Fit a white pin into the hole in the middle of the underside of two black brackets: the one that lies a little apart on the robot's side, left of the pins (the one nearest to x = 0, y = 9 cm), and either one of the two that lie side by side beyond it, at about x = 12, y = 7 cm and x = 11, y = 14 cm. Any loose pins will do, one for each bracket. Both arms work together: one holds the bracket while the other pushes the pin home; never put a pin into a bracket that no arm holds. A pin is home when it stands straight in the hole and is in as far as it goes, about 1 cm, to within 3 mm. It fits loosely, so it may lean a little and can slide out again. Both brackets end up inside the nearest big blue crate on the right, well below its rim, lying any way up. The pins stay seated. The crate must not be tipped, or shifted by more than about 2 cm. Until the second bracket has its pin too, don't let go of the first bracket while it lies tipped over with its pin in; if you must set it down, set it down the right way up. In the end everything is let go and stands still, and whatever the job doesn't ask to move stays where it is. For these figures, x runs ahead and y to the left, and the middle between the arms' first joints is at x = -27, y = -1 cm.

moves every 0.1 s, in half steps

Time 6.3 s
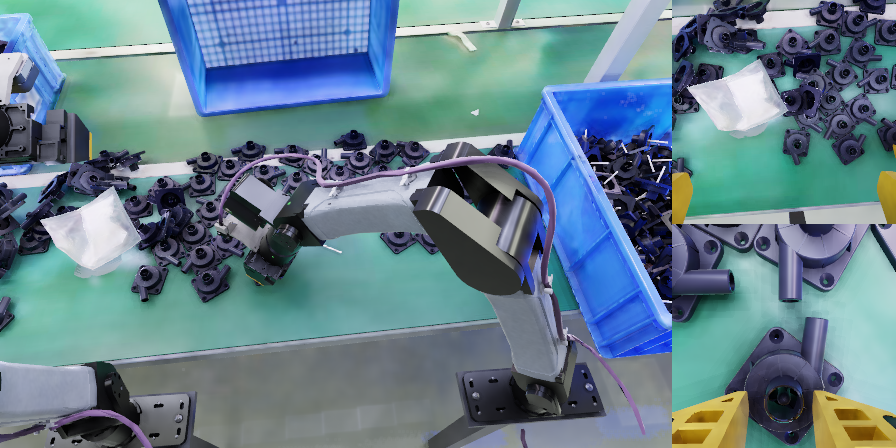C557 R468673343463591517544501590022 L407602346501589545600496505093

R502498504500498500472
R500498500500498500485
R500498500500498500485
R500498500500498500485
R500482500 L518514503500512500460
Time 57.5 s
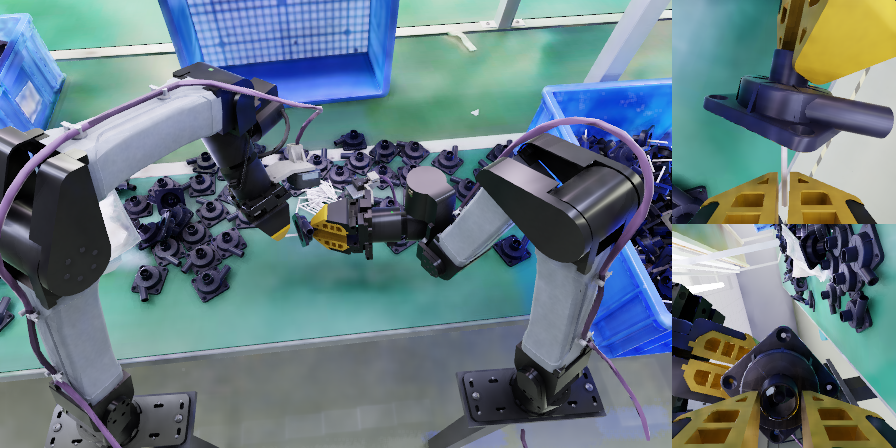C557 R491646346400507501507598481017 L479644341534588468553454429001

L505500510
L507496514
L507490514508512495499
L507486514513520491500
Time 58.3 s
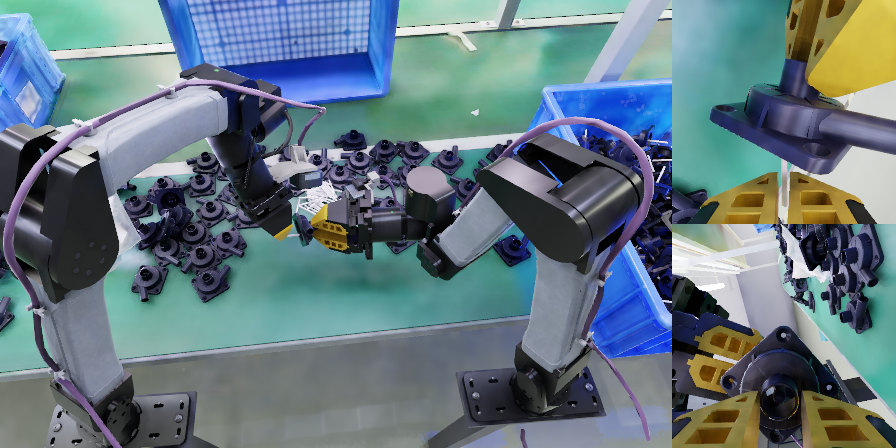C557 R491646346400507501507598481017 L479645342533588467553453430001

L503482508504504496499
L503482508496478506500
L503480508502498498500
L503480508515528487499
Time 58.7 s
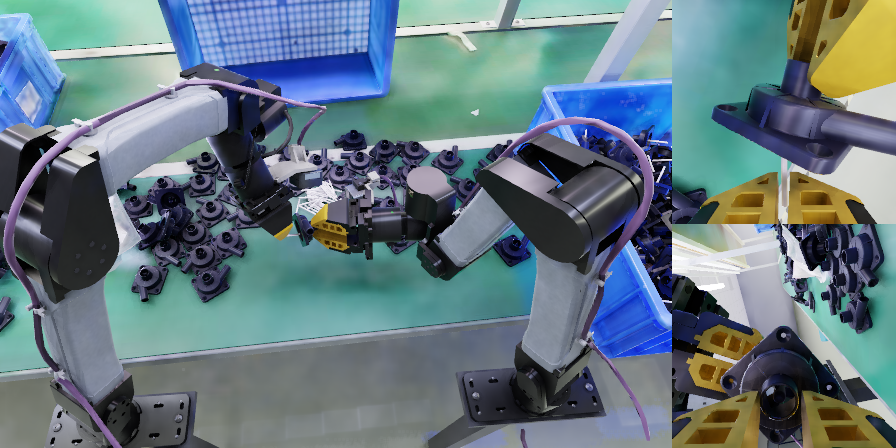C557 R491646346400507501507598481017 L479645342533588467554453430001

L503480508506508494500
L505480508494476506500
L505478508500492500500
L505480508511520491500
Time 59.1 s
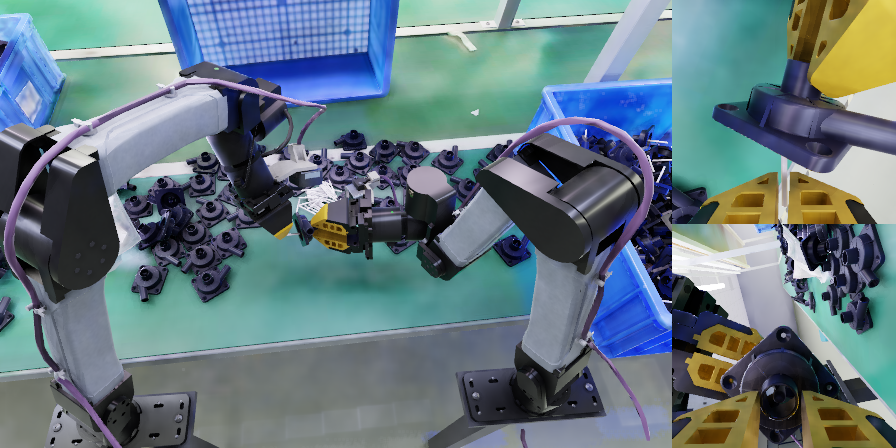C557 R491646346400507501507598481017 L479645342533588467555453430001

L505480508509516491500
L505480510504504496500
L507480510
L507480510
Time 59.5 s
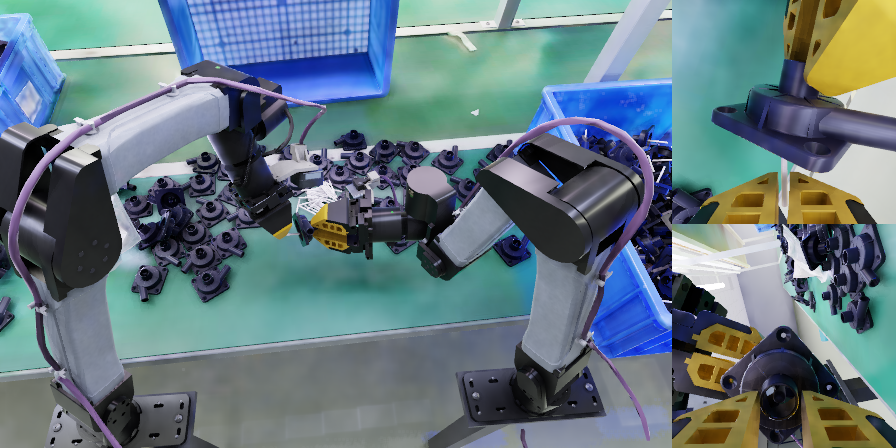C557 R491645346400507501507598481017 L479645342532588466552454429001

L507480510
L507480508504498496500
L507480508504500496499
L507480508504500496500
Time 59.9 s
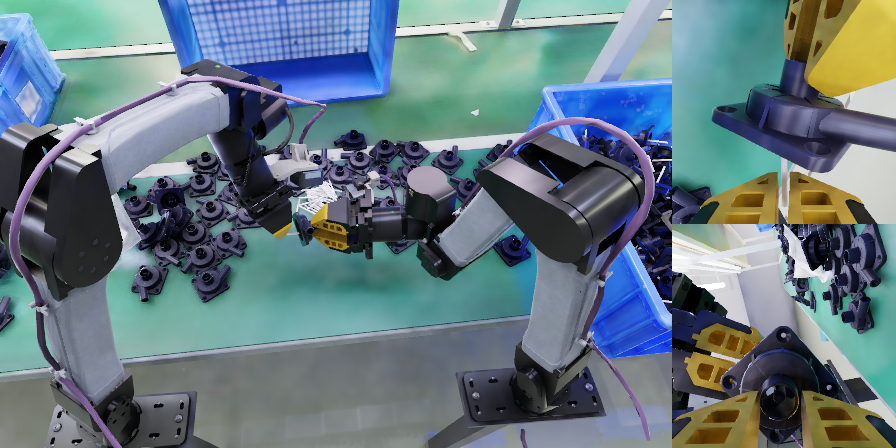C557 R491645346400507501506598482017 L479644342532588466553453429001

L507482508504500494500
R500506500 L507488508504500494500
R500508500 L507492508504500494500
R500508500 L507492508504500494500
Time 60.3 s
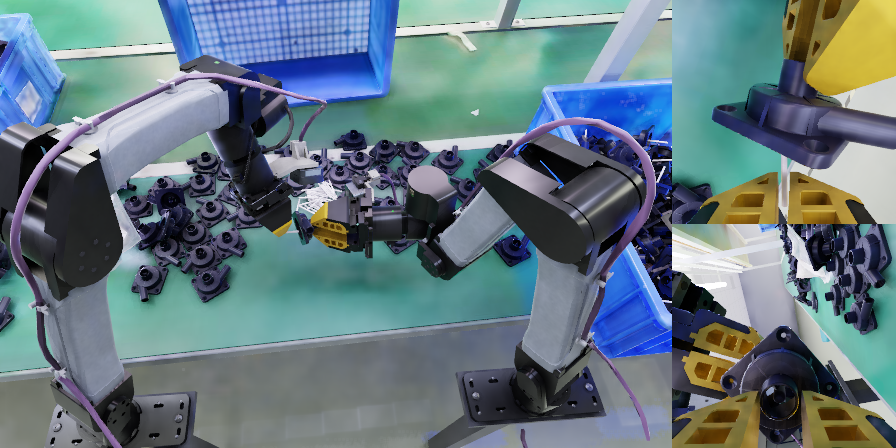C557 R491644346400506501506598483017 L479643342532588466553454429001

R500508500 L507494508504500494500
R500508500 L505494508504500494500
R500508500 L506496506504500496500
R500508500 L504496504
R500506500 L504496504
R500506500 L504496504
R500508500 L504496504
R500506500 L504496504
R500506500 L504496504
R500506500 L504496504
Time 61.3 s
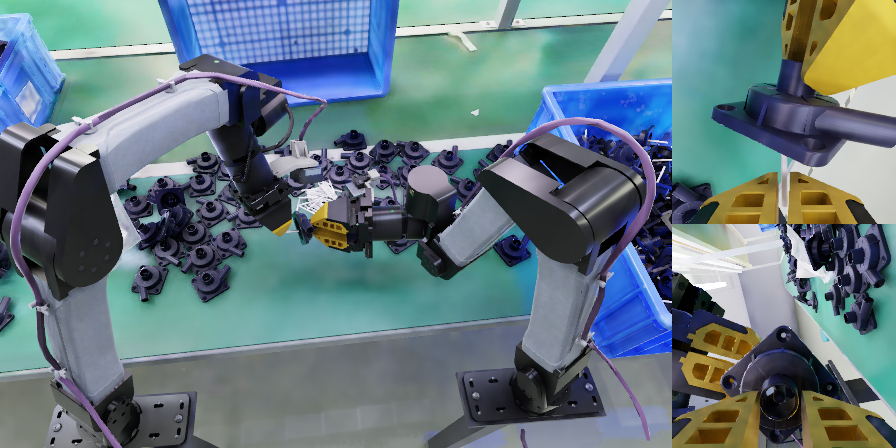C557 R491645346400506501506598482017 L479643343532588466553454429001

R500506500 L504496504
R500506500 L504496504
R500506500 L504496502
R500506498 L498498500
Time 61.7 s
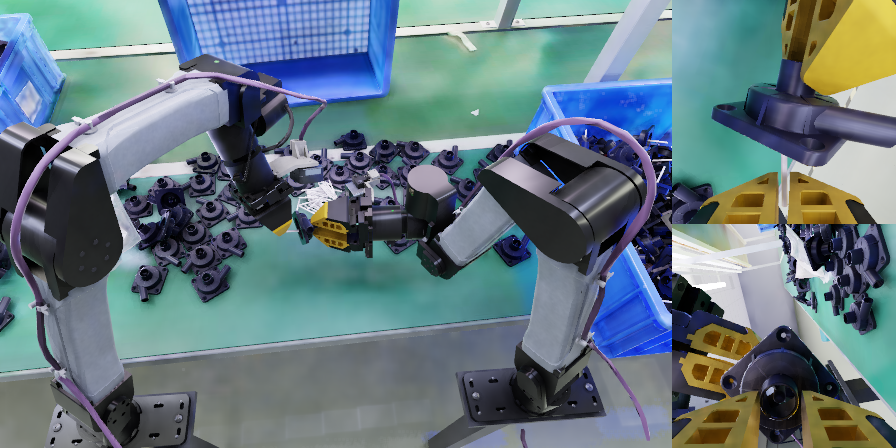C557 R491645346400506501506598482017 L479643343532589466553454429001

R500504498 L492500495
R502506502498502500490 L487502491
R506508504 L479504487
R509512513500506500490 L473504480
R515518521500508500490 L463504476
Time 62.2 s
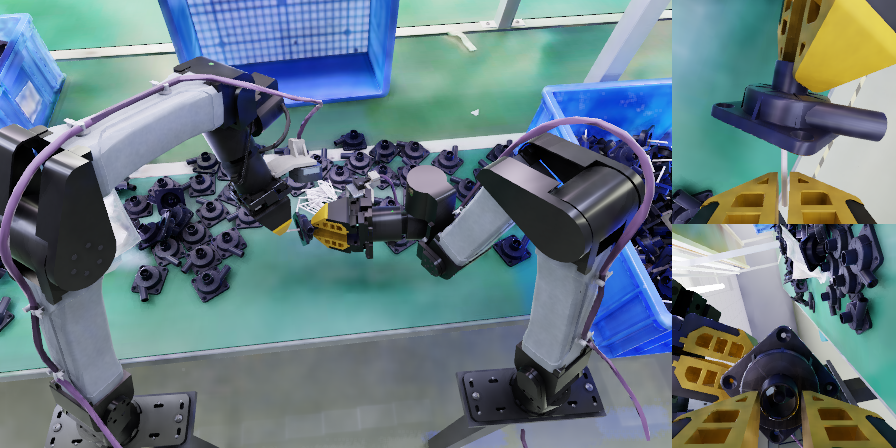C557 R491646347400507501507598481017 L480643343536588469551454427001

R517514521502508502490 L448508467496500504500
R517514521502508502490 L432510460493498508500
R517510519502508502490 L425506455491498511500
R515500517504508504490 L425510453491498515500
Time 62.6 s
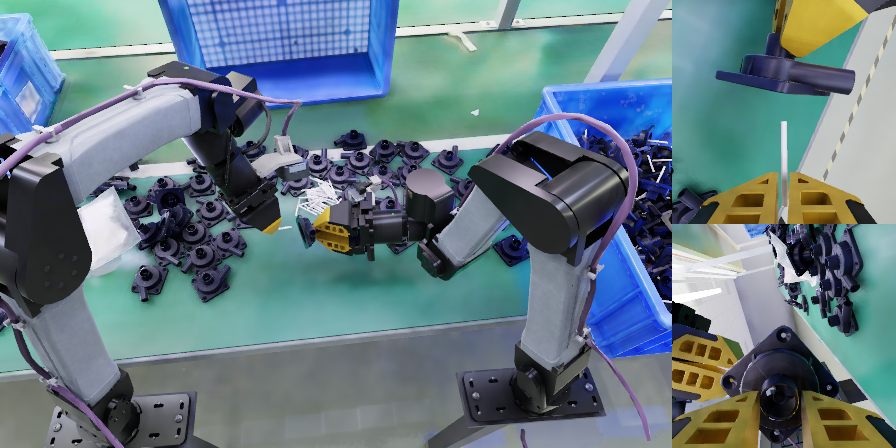C557 R492650348400509502509597477017 L476641343542587474550454426001

R511486515510506507490 L439522454487502519499
R509484513510506507490 L449530455483502521499
R509484513510506507490 L455530459483502521500
R509484513510506507490 L457530459482502523499
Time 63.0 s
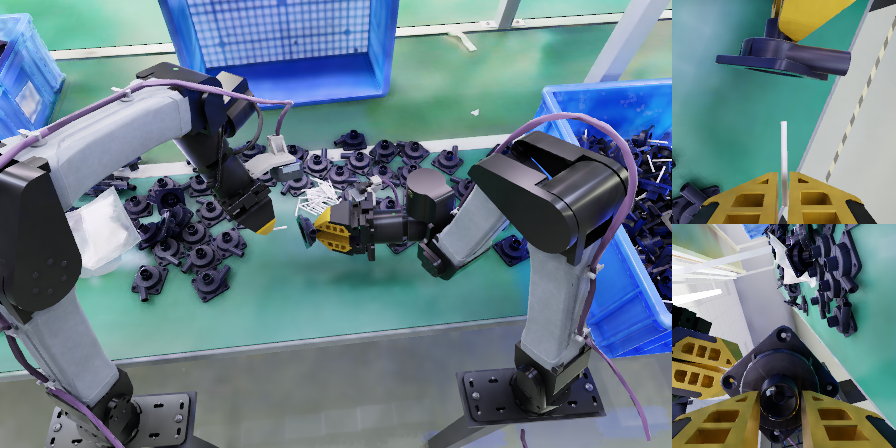C557 R492650348400509502509597477017 L474641342542587475549454426001

R509484513510506507490 L455528459482502523499
R505484508510504507490 L455528459482500523499
R504486504508504507490 L458524463485500521500
R500488502506502504490 L464516472487500519500
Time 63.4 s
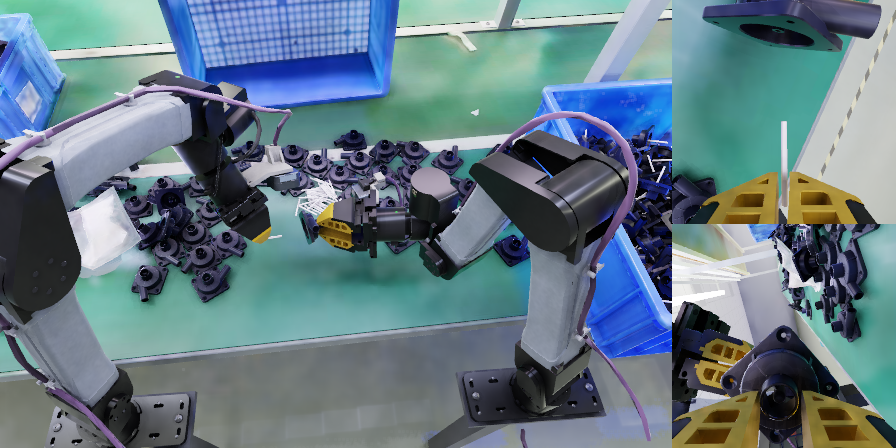C557 R493649349400508504507598480017 L472644340540587471550453427001

R500492502 L471506478491502515500
R500496502 L481502483493502512500
L487500487495500508499
L495498492
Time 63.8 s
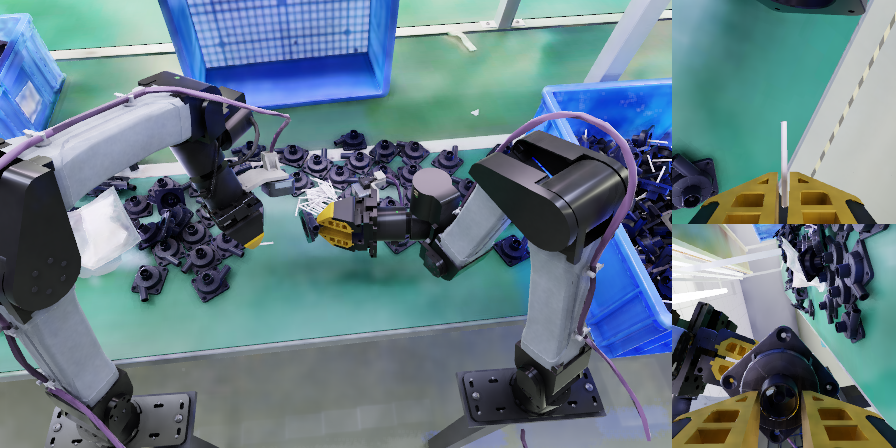C557 R493648349400506504505598482017 L469645338534588468553454429001

L498498496
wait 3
R496498498 L510500503
R494496494500498500490 L516500505
R489490485500496500490 L525498510
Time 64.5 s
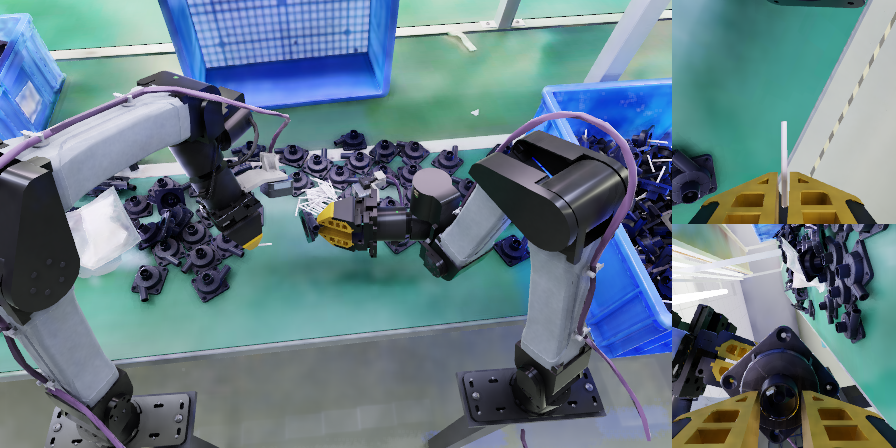C557 R493648349400506504505598482017 L469644337533589468553454429001

R485486481500494500490 L533496516
R485484479500494500490 L539496521
R483482477500492500490 L539498521
R487482483 L529508516
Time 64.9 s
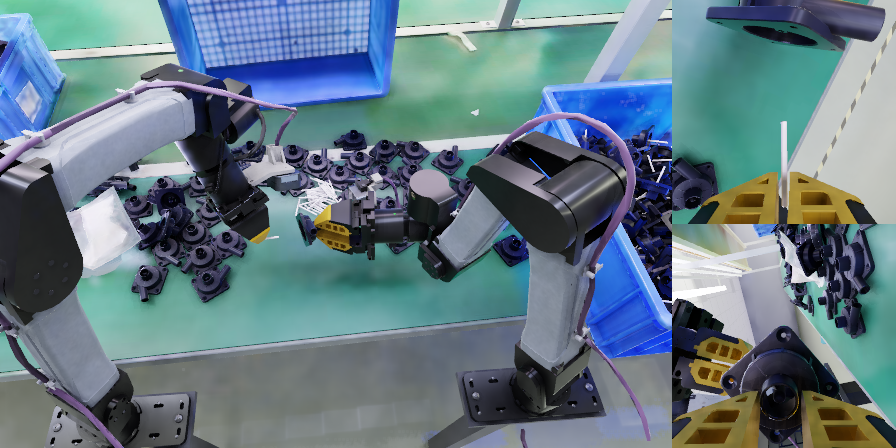C557 R492648347400507502506598481017 L472642339534589470553456428001

R491480487 L521512509494500500499
R493480490 L518512507494500500499
R493480490 L517510509
R493480490 L517510509
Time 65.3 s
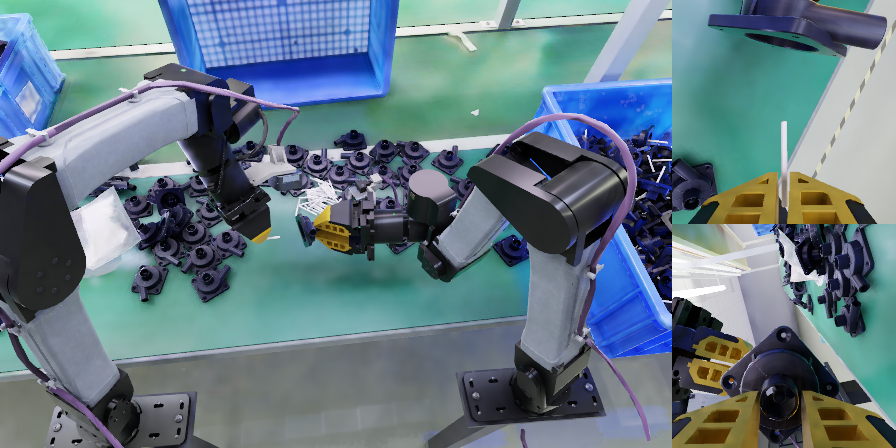C557 R492648347400507502506598481017 L472642339534589470553455428001

R493480490 L517510509
R493482492 L516510505
R496492496 L512504503
L508500503
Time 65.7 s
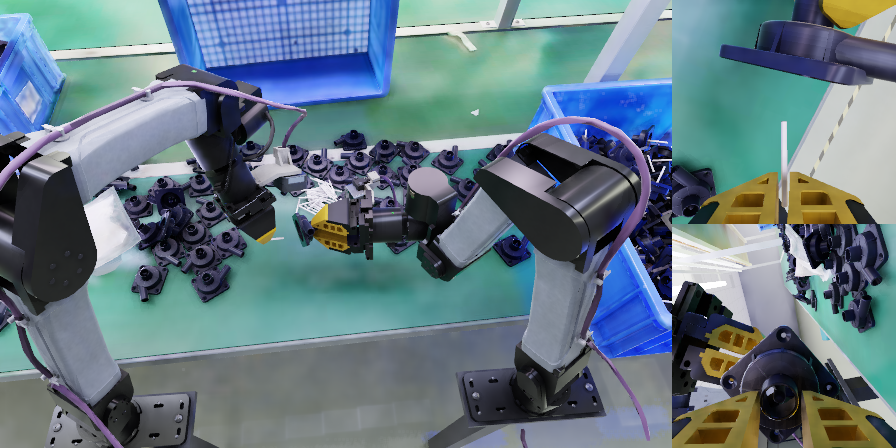C557 R491645346400506501506598482017 L474644340533589468554455429001

L506498502
L504500502
hold
hold
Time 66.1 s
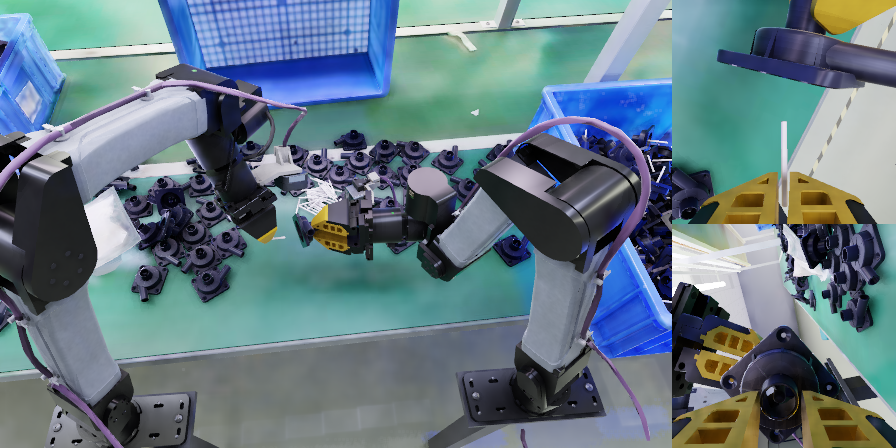C557 R491646346400507501506598481017 L474643340534588468553454429001

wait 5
L508500505
L514500505
L520500505502498500499
L518500501
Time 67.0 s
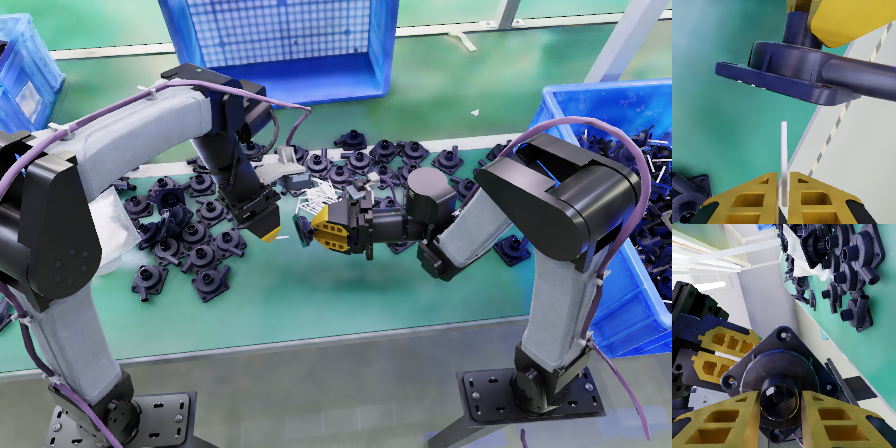C557 R491646346400507501506598481017 L476644340534588467554454429001

L518500503
L518498507
L517500509
L516500507
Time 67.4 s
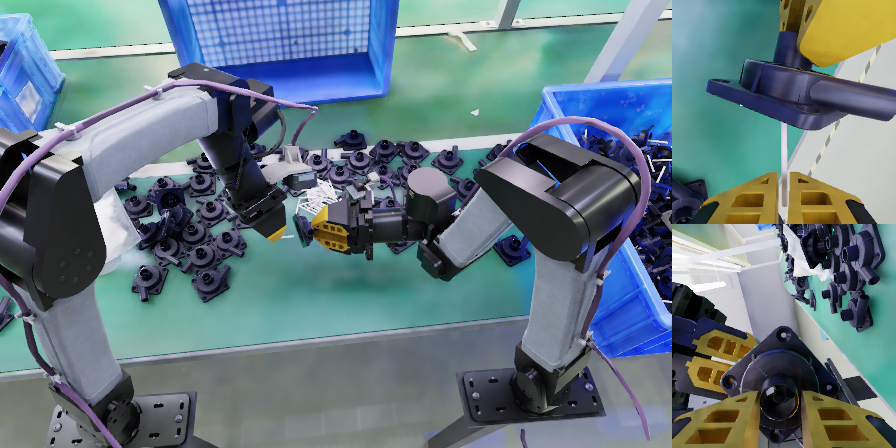C557 R491646346400507501506598481017 L478643340534588468554454430001

L512500505
L510500505
L508500505
L506500504
